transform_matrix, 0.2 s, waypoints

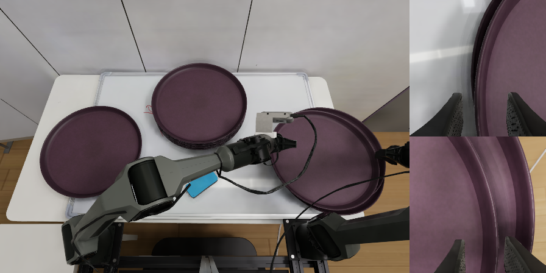R 224 -566 115, 36 13 -92, -10 -98 -18, 27. L 284 -222 105, 42 -44 -79, -22 -90 38, 29. Camera -1 -2 761, 42 -1 -91, -2 -100 0
right matrix: 0.927 -0.097 0.363 0.224 -0.155 -0.979 0.132 -0.566 0.342 -0.178 -0.922 0.115; gripper: 0.027
left matrix: 0.878 -0.219 0.424 0.284 -0.013 -0.899 -0.439 -0.222 0.478 0.380 -0.792 0.105; gripper: 0.029

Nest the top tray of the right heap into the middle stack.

right matrix: 0.923 -0.106 0.369 0.223 -0.162 -0.979 0.124 -0.568 0.348 -0.175 -0.921 0.114
left matrix: 0.872 -0.233 0.431 0.283 -0.019 -0.895 -0.445 -0.224 0.489 0.380 -0.785 0.110; gripper: 0.030
